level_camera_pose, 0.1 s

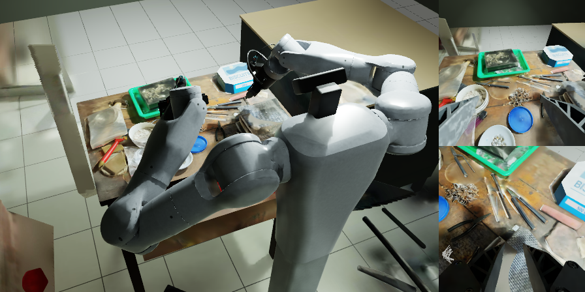R 107 866 1169, -45 85 26, 48 -1 87, 23. L -114 748 966, -17 57 81, 97 -3 22, 78. Camera 984, 0 69 72, 100 0 0
R527717542455585526548499587023 L471687491483557581597497522078

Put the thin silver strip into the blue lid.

R510722544458589519540500592022
